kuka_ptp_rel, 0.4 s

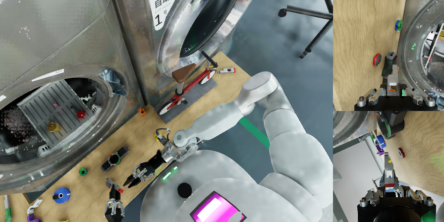R joints -19 49 -69 103 153 -15 -12, 276 158 316, 4 98 -18, -43 -14 -89, 37. L joints 95 -11 12 -115 -153 -5 41, 303 209 305, 80 -51 -30, 42 13 90, 24. Camera 203 13 1180, 23 -20 -95, -66 -75 0

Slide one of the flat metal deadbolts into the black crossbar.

R: PTP_REL {A1 -0.07, A2 0.03, A3 0.09, A4 0.01, A5 -0.05, A6 0.06, A7 0.07}
R: GRIP(36.1)
L: PTP_REL {A1 0.85, A2 -0.15, A3 -1.01, A4 -0.02, A5 0.16, A6 0.10, A7 -0.21}
L: GRIP(7.2)
